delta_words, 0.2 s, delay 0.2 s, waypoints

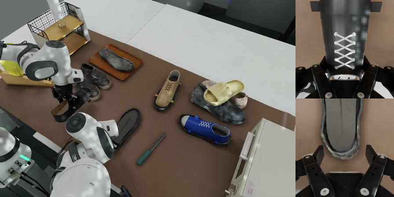R -168 896 414, 14 96 26, 88 0 -47, 75. L -390 859 589, -11 98 -19, 90 2 -44, 70. Camera 965, 0 80 60, 100 -1 0

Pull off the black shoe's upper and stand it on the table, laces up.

R right 15 down 3 away 42 tipnear 10 cw 1 tipleft 6 L left 63 down 6 away 17 tipright 1 close 39
